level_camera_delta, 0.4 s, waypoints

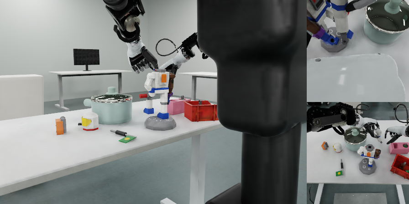R 39 124 1048, -45 74 -50, -74 0 67, 40, tips -68 129 181, -66 182 195, -65 125 142, -84 131 131, -103 137 119. L 12 44 982, 80 56 22, -35 15 92, 20, tips 38 115 195, 42 170 209, 45 124 155, 66 127 146, 87 134 139. Camera 254, 0 18 98, 100 0 0

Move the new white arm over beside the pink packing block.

R506466479473534505506t500501500i500500500 L493497507501512530480m500500500
